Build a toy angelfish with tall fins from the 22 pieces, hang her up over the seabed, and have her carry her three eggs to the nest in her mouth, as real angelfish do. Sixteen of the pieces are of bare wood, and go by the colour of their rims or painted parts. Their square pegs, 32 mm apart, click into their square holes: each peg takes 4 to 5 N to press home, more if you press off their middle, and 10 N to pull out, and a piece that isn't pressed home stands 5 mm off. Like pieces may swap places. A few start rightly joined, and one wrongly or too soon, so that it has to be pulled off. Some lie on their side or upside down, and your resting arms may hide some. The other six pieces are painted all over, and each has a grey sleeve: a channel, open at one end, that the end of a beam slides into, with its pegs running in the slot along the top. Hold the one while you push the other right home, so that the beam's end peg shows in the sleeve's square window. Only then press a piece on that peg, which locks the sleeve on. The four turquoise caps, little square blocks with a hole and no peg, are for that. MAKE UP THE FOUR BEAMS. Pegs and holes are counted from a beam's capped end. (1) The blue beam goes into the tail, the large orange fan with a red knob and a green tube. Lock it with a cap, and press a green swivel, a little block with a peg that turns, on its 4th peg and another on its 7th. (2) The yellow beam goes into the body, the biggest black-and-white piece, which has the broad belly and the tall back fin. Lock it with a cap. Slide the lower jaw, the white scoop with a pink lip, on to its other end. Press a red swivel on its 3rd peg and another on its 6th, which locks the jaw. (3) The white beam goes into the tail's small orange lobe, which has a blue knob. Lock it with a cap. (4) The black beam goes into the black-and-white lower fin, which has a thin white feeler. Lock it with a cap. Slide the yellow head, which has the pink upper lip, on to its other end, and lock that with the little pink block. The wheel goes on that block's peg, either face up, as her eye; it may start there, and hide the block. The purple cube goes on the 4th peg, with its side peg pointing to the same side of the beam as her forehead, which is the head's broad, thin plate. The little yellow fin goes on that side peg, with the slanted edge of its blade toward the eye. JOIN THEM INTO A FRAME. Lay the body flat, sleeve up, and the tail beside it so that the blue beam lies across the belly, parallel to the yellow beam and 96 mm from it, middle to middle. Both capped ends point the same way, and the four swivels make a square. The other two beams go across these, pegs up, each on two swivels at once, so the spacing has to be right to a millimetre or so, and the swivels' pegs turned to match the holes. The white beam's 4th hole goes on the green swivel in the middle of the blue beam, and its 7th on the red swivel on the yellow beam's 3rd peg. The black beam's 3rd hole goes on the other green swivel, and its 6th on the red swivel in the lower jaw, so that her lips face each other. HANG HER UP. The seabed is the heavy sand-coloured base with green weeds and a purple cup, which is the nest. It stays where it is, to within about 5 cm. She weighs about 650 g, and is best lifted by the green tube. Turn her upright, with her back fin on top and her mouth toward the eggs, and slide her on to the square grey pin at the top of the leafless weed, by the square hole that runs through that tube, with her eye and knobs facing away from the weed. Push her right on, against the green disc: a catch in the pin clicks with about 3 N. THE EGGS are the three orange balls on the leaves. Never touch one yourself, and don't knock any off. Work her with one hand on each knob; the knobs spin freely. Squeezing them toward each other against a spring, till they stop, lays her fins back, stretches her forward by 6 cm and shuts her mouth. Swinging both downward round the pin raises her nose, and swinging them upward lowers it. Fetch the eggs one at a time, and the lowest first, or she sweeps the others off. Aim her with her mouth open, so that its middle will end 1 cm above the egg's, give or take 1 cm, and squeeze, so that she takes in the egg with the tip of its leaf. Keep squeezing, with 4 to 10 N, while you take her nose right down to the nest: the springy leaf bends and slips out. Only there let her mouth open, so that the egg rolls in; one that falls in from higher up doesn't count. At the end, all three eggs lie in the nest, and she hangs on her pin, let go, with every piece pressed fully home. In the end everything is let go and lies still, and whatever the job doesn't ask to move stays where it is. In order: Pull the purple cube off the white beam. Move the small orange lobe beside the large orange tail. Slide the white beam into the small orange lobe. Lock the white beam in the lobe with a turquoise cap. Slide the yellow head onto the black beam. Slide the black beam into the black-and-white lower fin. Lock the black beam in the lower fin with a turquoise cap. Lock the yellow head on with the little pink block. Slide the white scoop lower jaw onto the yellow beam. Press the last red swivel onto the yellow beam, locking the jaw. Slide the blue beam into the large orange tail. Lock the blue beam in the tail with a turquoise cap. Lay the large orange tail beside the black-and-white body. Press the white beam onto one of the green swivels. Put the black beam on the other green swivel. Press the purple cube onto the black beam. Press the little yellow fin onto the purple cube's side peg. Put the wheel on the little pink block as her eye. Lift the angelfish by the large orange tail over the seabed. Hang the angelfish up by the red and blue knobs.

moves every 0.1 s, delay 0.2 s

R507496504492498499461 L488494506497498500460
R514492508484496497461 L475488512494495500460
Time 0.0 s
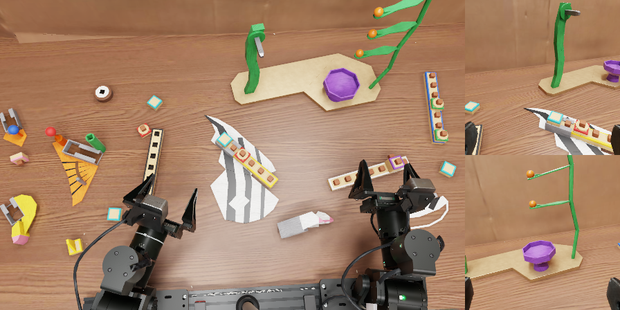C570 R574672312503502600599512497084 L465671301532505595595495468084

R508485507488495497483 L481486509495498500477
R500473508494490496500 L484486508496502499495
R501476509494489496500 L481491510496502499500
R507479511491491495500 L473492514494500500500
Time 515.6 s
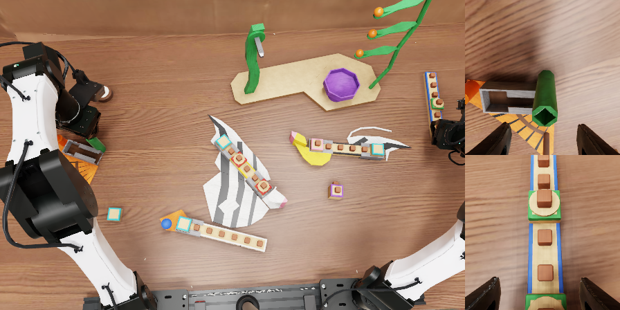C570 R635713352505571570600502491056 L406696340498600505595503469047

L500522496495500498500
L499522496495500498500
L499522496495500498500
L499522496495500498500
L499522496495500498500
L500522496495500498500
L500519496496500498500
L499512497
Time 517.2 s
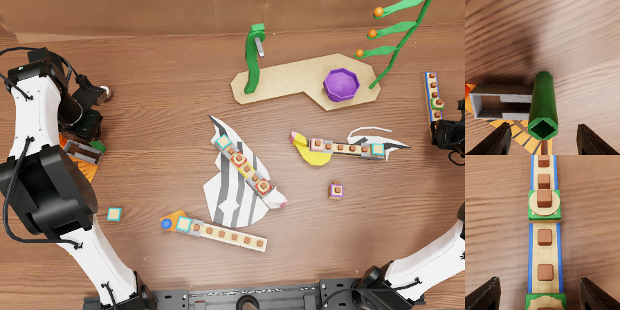C570 R635713352505571570600502491056 L406700339500600502595501469047

L500505498
L500505498
L500505498
L500505498
L500505499
L501505499
L501505499
L501505499
L500505499
L501505499
L501505499
L501505499
L501505499
L501505499
L501504499
L500503499
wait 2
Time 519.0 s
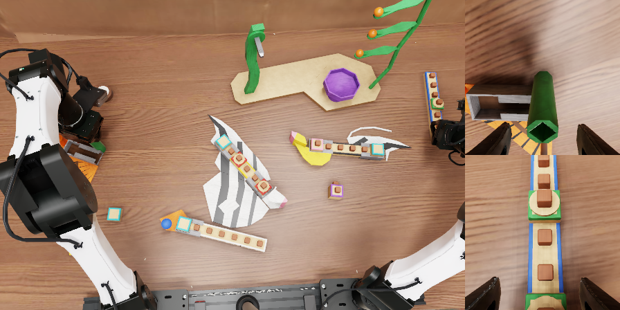C570 R635713352505571570600502491056 L406701339500600501595500469047

hold
R502503501501499500500 L500507499
R504506502501499499500 L499513499
R503513501 L500515498
R501520500 L500514498500499499500
R498523498 L500511498
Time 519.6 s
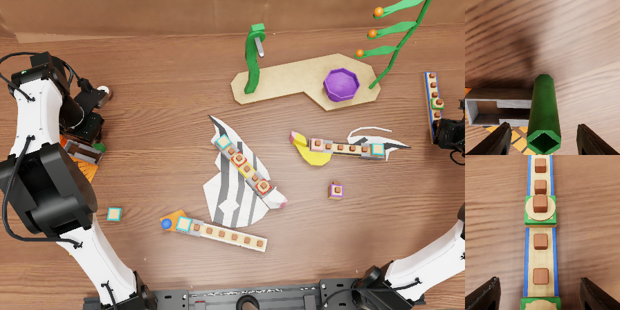C570 R637713353506569572600500491056 L406705339500600502595501469047

R497519497 L500506498
R498516498 L500505499
R499515499 L500506500
R498516499 L501508500
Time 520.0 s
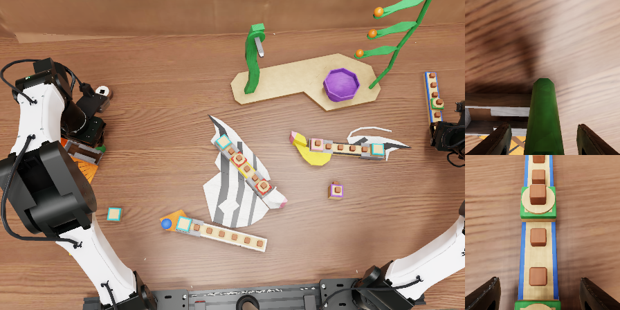C570 R637717353506569572600500492056 L406708338500600502595500470047

R498516498 L501507500
R498515498 L501507500
R498514498 L501506500
R498513498 L501504500
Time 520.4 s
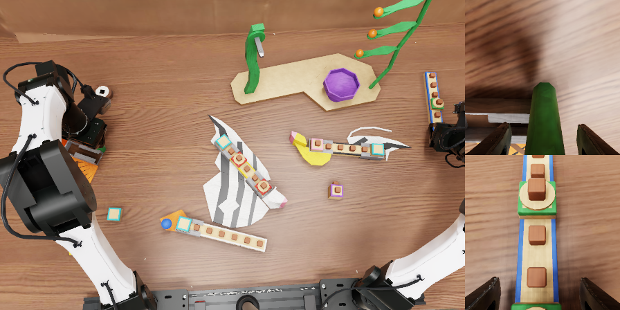C570 R637719353506569572600500492056 L406710339500600502595500470047

R498512498 L501503499
R498511498
R498509498
R498509498
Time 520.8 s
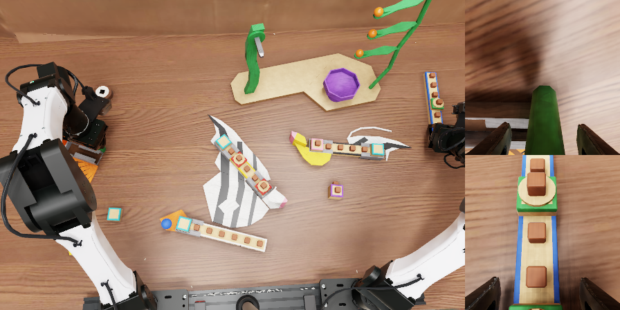C570 R637720353506569572600500492056 L406712338501600502595500470047

R498509498
R498509498
R498509498
R498509498
R498507498
R499504499
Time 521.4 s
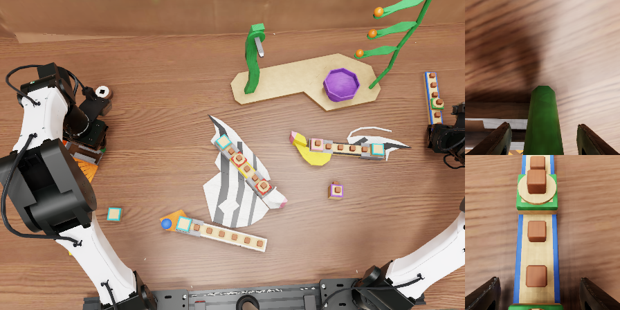C570 R637721353505570571600501492056 L406712338501600502595500470047

hold
hold
hold
R500501500500499500460 L500499501501500500460
R500500500500500500460 L500499500501500500460
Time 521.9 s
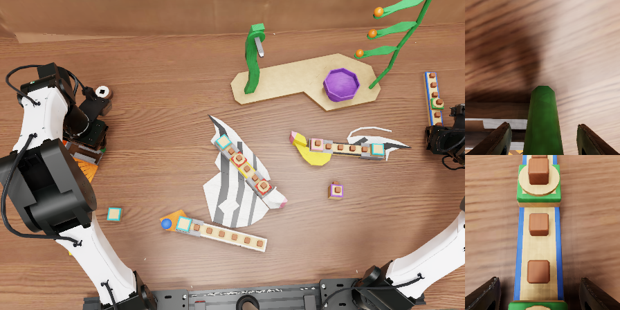C570 R636722352505570571600501492056 L406712338501600502595500470047

R500500500500500500466 L500499500500500500477
R500500501500500500470 L500499500500500500479
R500500501500500500470 L500499500500500500479
R500499501500500500470 L500499500500500500479
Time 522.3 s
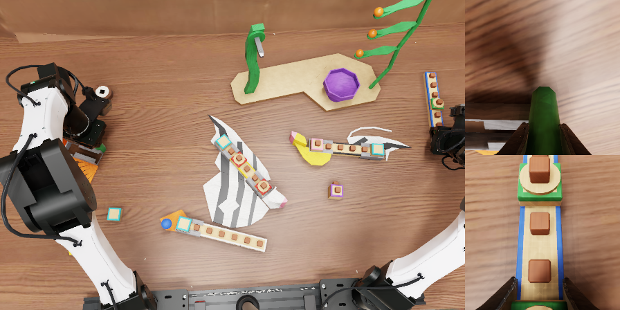C570 R636722352505570571600501492031 L406712338501600502595500470022

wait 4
R502486502501500499490 L499475504507500503490
R504473504 L497451508514500505490
R506460507503500498490 L498431508516499506490
R508447509504500496490 L498413509518499507490
R509452511506500495490 L496429509514499506490
R510432511507500493490 L499432508511498505490
